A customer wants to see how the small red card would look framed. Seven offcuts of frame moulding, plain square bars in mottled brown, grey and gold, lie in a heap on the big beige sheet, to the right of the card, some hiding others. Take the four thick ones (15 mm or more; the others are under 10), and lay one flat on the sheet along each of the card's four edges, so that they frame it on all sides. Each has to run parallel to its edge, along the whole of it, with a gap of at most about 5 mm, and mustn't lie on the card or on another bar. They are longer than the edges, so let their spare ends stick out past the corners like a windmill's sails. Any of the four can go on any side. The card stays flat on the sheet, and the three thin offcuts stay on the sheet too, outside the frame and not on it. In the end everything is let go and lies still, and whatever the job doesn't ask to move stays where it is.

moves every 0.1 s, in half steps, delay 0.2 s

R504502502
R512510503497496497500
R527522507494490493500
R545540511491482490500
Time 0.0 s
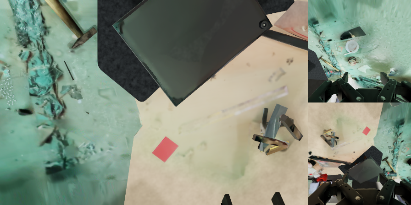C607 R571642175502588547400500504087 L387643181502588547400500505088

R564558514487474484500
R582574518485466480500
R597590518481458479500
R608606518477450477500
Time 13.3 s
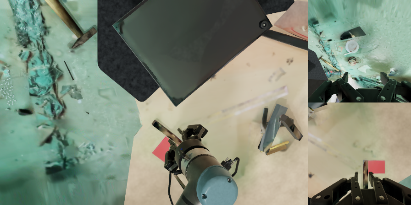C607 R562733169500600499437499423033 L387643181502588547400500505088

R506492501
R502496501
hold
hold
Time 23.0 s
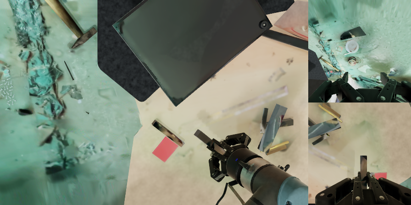C607 R580724164485599500437490423018 L387643181502588547400500505088

R360560396502500475490
R390552411502500479490
R428538439502500486490
R458524460501500492490
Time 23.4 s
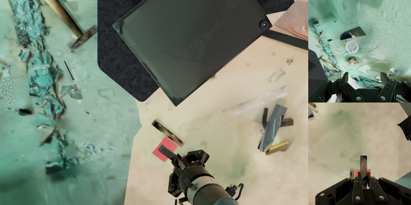C607 R560731153496600499437497423018 L387643181502588547400500505088

R479514478
R490506489
R496504494
R499502497
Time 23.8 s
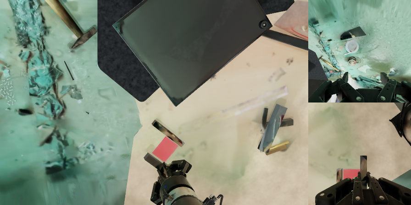C607 R553734147500600500437500423018 L387643181502588547400500505088

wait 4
R506502496
R510504491
R514508487
R518510484
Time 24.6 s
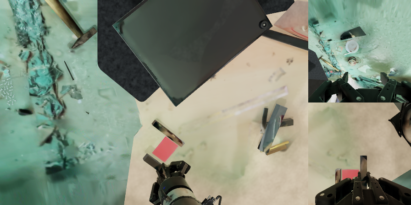C607 R553735146501600500437500423018 L387643181502588547400500505088

R518514484
R518518484
R514522487
R510526491
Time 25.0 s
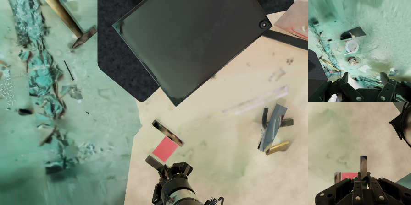C607 R555736144501600500437500423018 L387643181502588547400500505088

R507526494
R503524497
R501520498
R501516498
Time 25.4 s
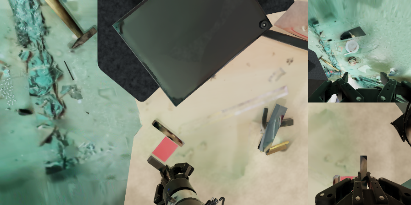C607 R557739143501600500437500423018 L387643181502588547400500505088

R500512500
R500510500
R500506500502500501514
R500504500502500501509
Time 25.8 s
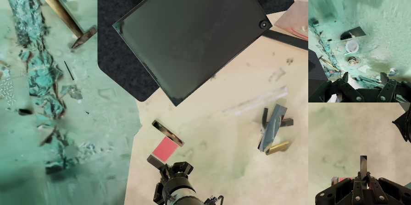C607 R557741143501600500437500423018 L387643181502588547400500505088

R500502500502500501509
R500500500500500500509
R500500500500500500508
hold
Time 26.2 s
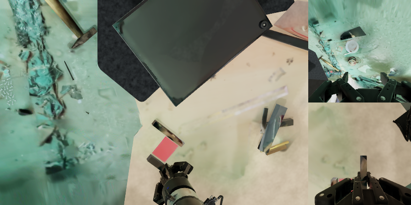C607 R557741143500600501437501423024 L387643181502588547400500505088

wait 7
R500490500
R500482500
R499470502500500500511
R499462502500500500511
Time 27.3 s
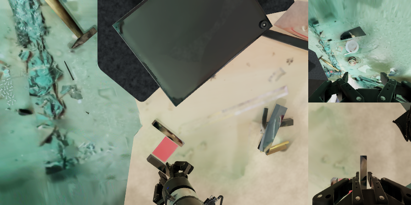C607 R557741143500600500437500423027 L387643181502588547400500505088

R519444511500500500511
R542426518500500500511
R540438517
R533454514
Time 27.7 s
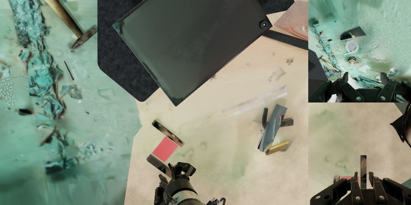C607 R557737143500600500437500423036 L387643181502588547400500505088

R520472509
R511486505
R506492502
R502496501
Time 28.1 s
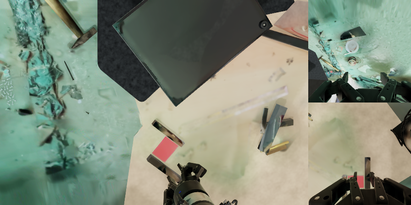C607 R561730145500600500437500423038 L387643181502588547400500505088

hold
hold
hold
hold
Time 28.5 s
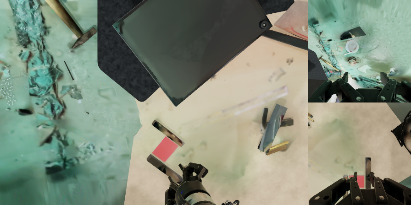C607 R562730145500600500437500423038 L387643181502588547400500505088

hold
R505498504500504500500
R521492516500514500500
R548480536500530500500
R584468558500548500500
R618462579500566500500
R653460599500582500500
R683464610500594500500
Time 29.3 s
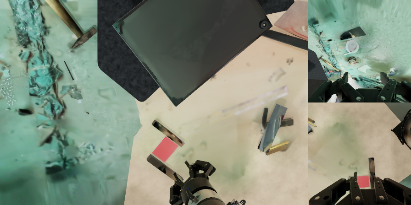C607 R567728149500600500429500430038 L387643181502588547400500505088

R710474615500604500500
R729490614500610500500
R680498587500586500500
R685512580500586500500
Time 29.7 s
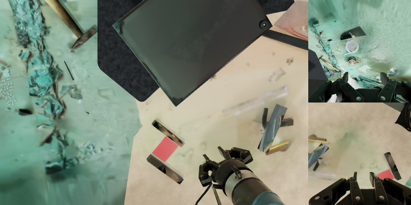C607 R587723162500600500408500461038 L387643181502588547400500505088

R687522572500584500500
R694532566500584500500
R689540558500582500500
R666542545500570500500
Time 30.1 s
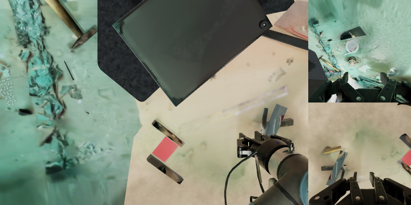C607 R610723172500600500400500497038 L387643181502588547400500505088

R625536532500554500500
R583526519500536500500
R548516510500520500500
R526510505500510500500
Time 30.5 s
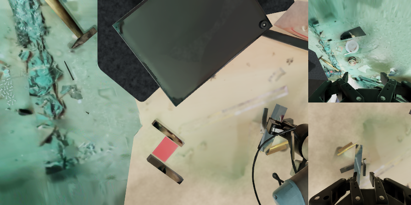C607 R630728178500600500404500527038 L387643181502588547400500505088

R512506503
R506504501
hold
hold
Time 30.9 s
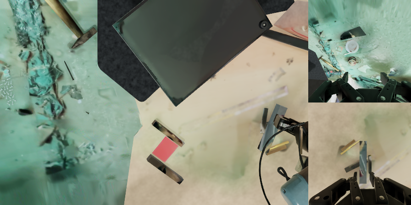C607 R634729179500600500406500533038 L387643181502588547400500505088

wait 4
R497506497
R494516493
R494524493
R492532492
R493536495
